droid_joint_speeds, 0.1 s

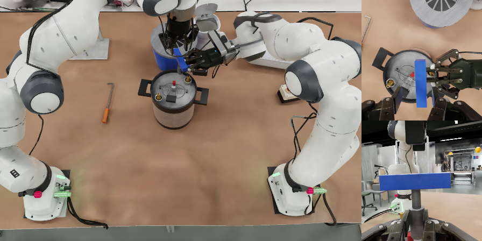R joints 35 20 -13 -122 94 88 -140, 394 -56 295, -36 93 -1, 93 36 0, 24. L joints -42 33 -24 -56 12 85 -81, 394 -43 409, -1 0 -100, 33 -94 0, 50. Camera -288 -23 1250, 42 -2 -91, -2 -100 2

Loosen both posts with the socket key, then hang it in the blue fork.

[0.00, -0.01, 0.00, 0.00, 0.00, 0.01, 0.01, 1.00, -0.08, 0.08, 0.02, 0.13, 0.04, -0.06, -0.01, 0.43]
